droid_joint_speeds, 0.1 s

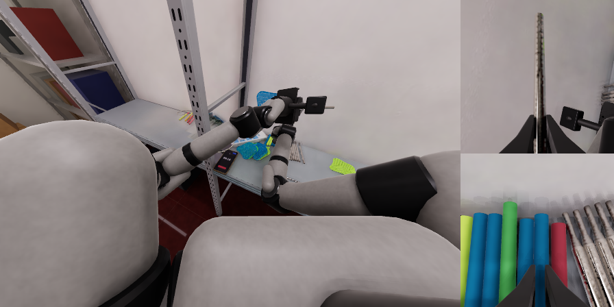R joints -8 -33 24 -95 -27 56 8, 647 -245 25, 59 -32 -74, -48 -88 0, 7. L joints -33 23 -49 -132 -31 28 -36, 488 -179 319, 49 -83 -27, -48 1 -88, 9. Torso joints 508. Base. Camera 64 62 530, 70 1 -72, 0 -100 -1

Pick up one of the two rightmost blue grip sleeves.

[0.01, 0.00, 0.01, 0.02, 0.00, -0.04, 0.00, 0.93, 0.00, 0.00, 0.00, 0.00, 0.00, 0.00, 0.00, 1.00, 0.000, 0.000, 0.000, 0.00]
